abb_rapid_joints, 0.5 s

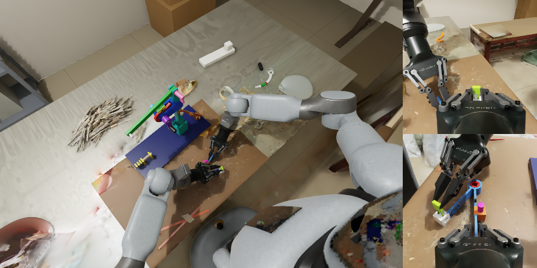R joints -19 50 -48 72 17 11 -66, 383 -86 11, -28 64 -71, 92 40 -1, 15. L joints 47 -56 23 -90 -13 7 56, 314 -89 59, -16 -85 -50, -98 19 0, 16. Camera 138 129 960, 36 -24 -90, -55 -83 0
T_ROB_R: MoveAbsJ [-18.6,50.2,-48.3,71.5,17.0,10.6,-66.2], vmax, fine, tool0;
T_ROB_R: g_MoveTo 14.6;
T_ROB_L: MoveAbsJ [46.8,-55.9,22.6,-89.9,-12.8,6.7,55.6], vmax, fine, tool0;
T_ROB_L: g_MoveTo 16.0;

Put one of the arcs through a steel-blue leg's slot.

T_ROB_R: MoveAbsJ [-15.7,45.6,-46.4,73.5,19.9,9.5,-70.6], vmax, fine, tool0;
T_ROB_R: g_MoveTo 15.0;
T_ROB_L: g_MoveTo 0.0;
